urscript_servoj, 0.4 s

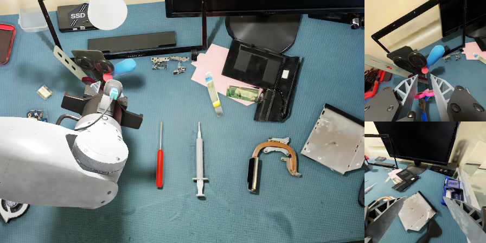R joints -15 22 -21 -111 71 0 19, 350 -400 155, 74 32 -59, 38 -93 -2, 78. L joints 157 56 -125 -131 -121 -12 68, 416 148 153, 73 11 -68, -17 -93 -33, 26. Camera 152 -7 958, 25 1 -97, 2 -100 0
servoj([-0.2646, 0.3815, -0.3612, -1.9296, 1.2361, -0.0068, 0.3331]) # right
rq_move(0) # right
servoj([2.7327, 0.9731, -2.1779, -2.2815, -2.1088, -0.2036, 1.1790]) # left
rq_move(170) # left

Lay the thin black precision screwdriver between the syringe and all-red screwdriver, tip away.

servoj([2.7966, 1.0044, -2.1750, -2.1646, -2.0952, -0.2004, 1.1211]) # left
